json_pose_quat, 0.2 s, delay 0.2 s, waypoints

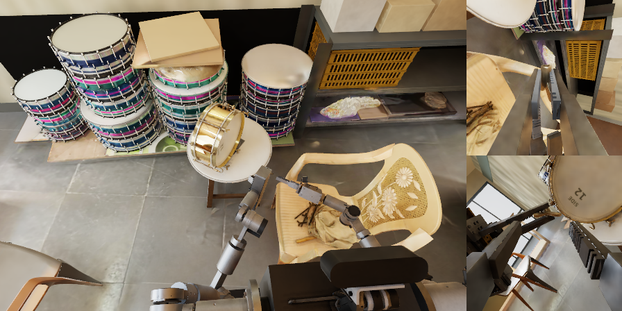R 509 -11 366, 54 84 0, 53 -34 -78, 44. L 538 36 370, 77 -46 -45, 37 -25 89, 8. Camera -46 230 1328, 58 -4 -81, -7 -100 1
{"right": {"position": [0.509, -0.011, 0.366], "rotation": [0.572, -0.707, -0.039, -0.413], "gripper": 0.044}, "left": {"position": [0.538, 0.036, 0.370], "rotation": [0.455, 0.744, 0.412, 0.264], "gripper": 0.008}}

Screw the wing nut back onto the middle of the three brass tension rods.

{"right": {"position": [0.513, -0.008, 0.366], "rotation": [0.572, -0.708, -0.040, -0.413]}, "left": {"rotation": [0.454, 0.748, 0.408, 0.260], "gripper": 0.000}}
